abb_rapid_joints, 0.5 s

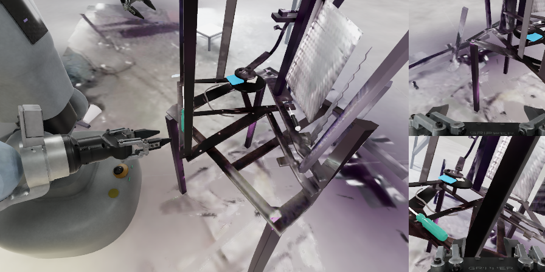R joints -104 51 55 139 19 -18 -24, 384 -191 670, 80 49 -34, 59 -75 31, 54. L joints 131 -51 -111 -123 -54 32 47, 301 455 722, 77 -29 -57, -36 -93 -2, 104. Camera 461 -521 1026, 5 67 -74, 100 -7 0
T_ROB_R: MoveAbsJ [-103.6,51.1,55.2,139.1,19.3,-17.6,-24.0], vmax, fine, tool0;
T_ROB_R: g_MoveTo 54.2;
T_ROB_L: MoveAbsJ [131.5,-51.0,-110.8,-122.5,-54.5,32.0,47.5], vmax, fine, tool0;
T_ROB_L: g_MoveTo 103.6;

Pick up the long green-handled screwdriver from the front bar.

T_ROB_R: MoveAbsJ [-95.0,40.9,43.3,141.6,11.9,-23.9,-22.7], vmax, fine, tool0;
T_ROB_R: g_MoveTo 43.3;
